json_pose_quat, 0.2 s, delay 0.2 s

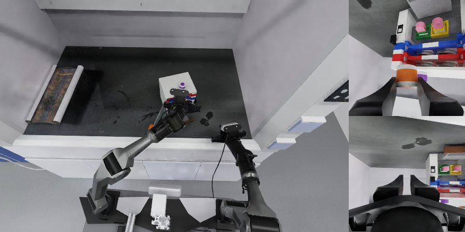R 351 -256 112, 86 22 -47, -25 97 -1, 12. L 426 -64 213, 81 -19 -55, 16 98 -11, 29. Camera -86 -37 940, 51 2 -86, 6 -100 1
{"right": {"position": [0.351, -0.256, 0.112], "rotation": [0.511, -0.110, 0.850, 0.063], "gripper": 0.012}, "left": {"position": [0.426, -0.064, 0.213], "rotation": [0.465, 0.044, 0.880, -0.085], "gripper": 0.029}}

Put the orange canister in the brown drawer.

{"right": {"rotation": [0.511, -0.111, 0.850, 0.062], "gripper": 0.011}, "left": {"position": [0.429, -0.073, 0.147], "rotation": [0.445, -0.010, 0.895, -0.032], "gripper": 0.000}}
